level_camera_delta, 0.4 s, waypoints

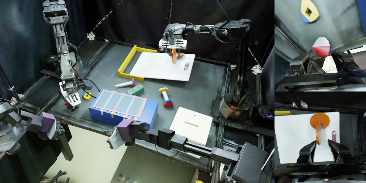R 219 674 1035, 28 89 37, 93 -14 -35, 40. L -349 764 712, -21 97 15, 57 25 -78, 62. Camera 800, 0 68 73, 100 0 0

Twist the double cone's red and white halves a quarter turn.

R488434484500500500499 L500500500500500500501
